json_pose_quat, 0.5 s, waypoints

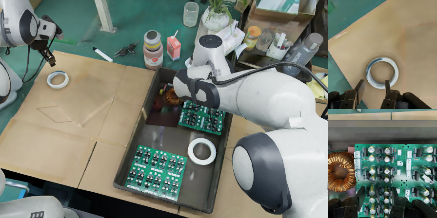R 604 -48 82, 1 0 -100, -2 -100 0, 48. L 606 604 130, 1 4 -100, -53 -85 -4, 38. Camera 76 -46 974, 45 11 -89, 25 -97 0
{"right": {"position": [0.604, -0.048, 0.082], "rotation": [0.000, -1.000, 0.011, -0.004], "gripper": 0.048}, "left": {"position": [0.606, 0.604, 0.130], "rotation": [0.023, -0.961, 0.276, 0.002], "gripper": 0.038}}

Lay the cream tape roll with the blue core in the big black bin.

{"right": {"position": [0.609, -0.050, 0.075], "rotation": [-0.001, -1.000, 0.001, 0.001], "gripper": 0.008}, "left": {"position": [0.610, 0.641, 0.074], "rotation": [-0.001, -0.956, 0.293, 0.000]}}
